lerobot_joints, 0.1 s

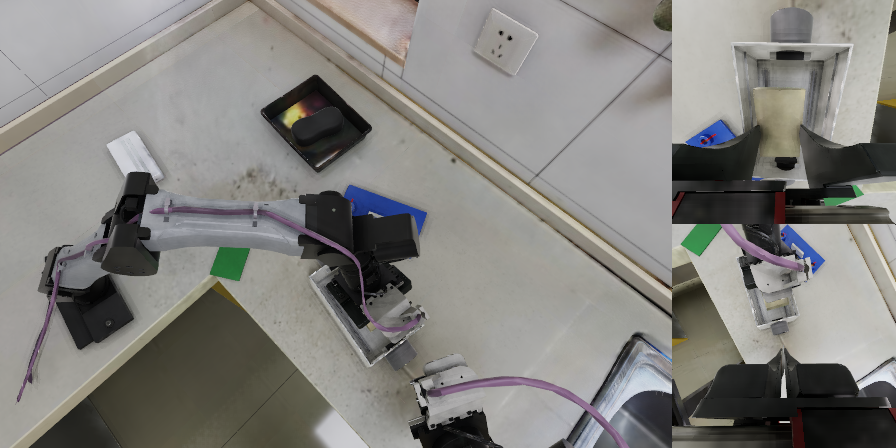R joints 1 93 80 -50 -44 -62, 371 -210 184, 33 70 -64, 94 -33 12, 2. L joints -36 141 130 -58 22 52, 413 -42 62, 4 -49 -87, -100 3 -6, 58. Camera 284 -114 725, 24 30 -92, 79 -61 0
{"right_j1.pos": 0.5, "right_j2.pos": 92.8, "right_j3.pos": 80.4, "right_j4.pos": -49.7, "right_j5.pos": -43.8, "right_j6.pos": -61.5, "right_grip.pos": 2, "left_j1.pos": -36.3, "left_j2.pos": 141.1, "left_j3.pos": 129.8, "left_j4.pos": -58.5, "left_j5.pos": 21.9, "left_j6.pos": 52.0, "left_grip.pos": 67}

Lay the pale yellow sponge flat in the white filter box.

{"right_j1.pos": 0.5, "right_j2.pos": 92.8, "right_j3.pos": 80.4, "right_j4.pos": -49.7, "right_j5.pos": -43.8, "right_j6.pos": -61.5, "right_grip.pos": 0, "left_j1.pos": -37.1, "left_j2.pos": 142.9, "left_j3.pos": 129.9, "left_j4.pos": -58.6, "left_j5.pos": 23.0, "left_j6.pos": 52.3, "left_grip.pos": 46}
